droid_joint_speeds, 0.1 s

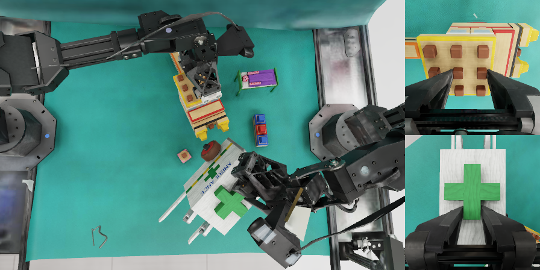R joints 28 -13 14 -10 62 -24, -157 -116 284, -9 49 -87, 59 73 35, 22. L joints 15 33 -31 -9 87 -8, 102 -35 163, -15 -5 -99, -90 -40 15, 45. Camera -145 -12 826, 18 -5 -98, 0 -100 5

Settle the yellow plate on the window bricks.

[0.00, 0.00, 0.00, 0.00, 0.00, 0.00, 1.00, 0.01, -0.22, 0.31, 0.08, -0.02, 0.67, 1.00]
